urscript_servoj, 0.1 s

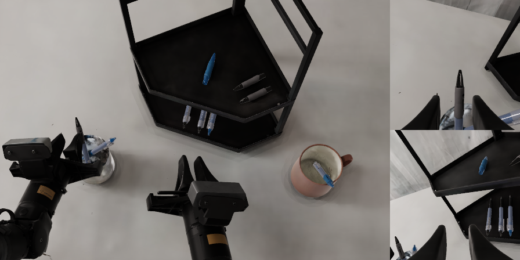R joints 81 93 -40 74 -62 -15, 258 5 205, 93 30 -22, 19 -89 -41, 23. L joints -28 81 -10 -31 -44 -3, 303 235 122, 90 -4 -44, 6 -98 21, 31. Camera 3 -32 980, 38 5 -92, 12 -99 0
servoj([1.4119, 1.6163, -0.6933, 1.2924, -1.0765, -0.2653]) # right
rq_move(197) # right
servoj([-0.4830, 1.4084, -0.1738, -0.5352, -0.7594, -0.0443]) # left
rq_move(175) # left

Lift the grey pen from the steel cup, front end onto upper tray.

rq_move(195) # right
servoj([-0.4635, 1.5257, -0.1997, -0.4549, -0.8466, -0.1104]) # left
